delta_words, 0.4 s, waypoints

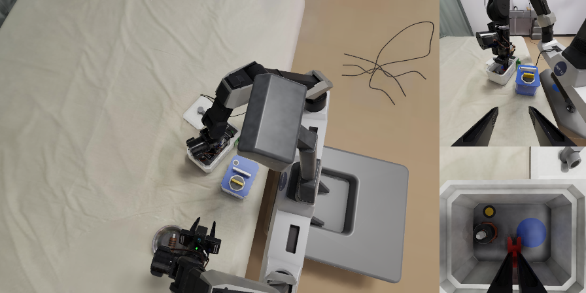R -16 980 279, -2 100 -1, 64 1 77, 4. L -43 833 4, 19 70 69, 97 -1 -25, 44. Camera 1051, 0 96 29, 100 0 0

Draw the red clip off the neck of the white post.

R down 9 away 2 cw 1 close 4 L right 0 tipaway 0 open 1
